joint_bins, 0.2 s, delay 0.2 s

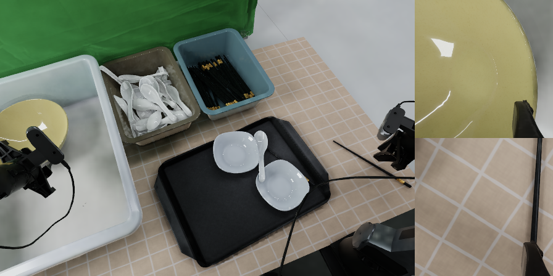R joints -62 92 -49 18 56 -100, 182 -484 69, 20 15 -97, 52 -85 -2, 23. L joints 7 101 -63 -14 22 88, 443 325 110, 59 -3 -80, -76 -36 -55, 26. Camera 85 38 676, 44 -16 -89, -35 -94 0

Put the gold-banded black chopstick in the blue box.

128 135 131 132 119 123 61 124 121 121 119 151 106 64
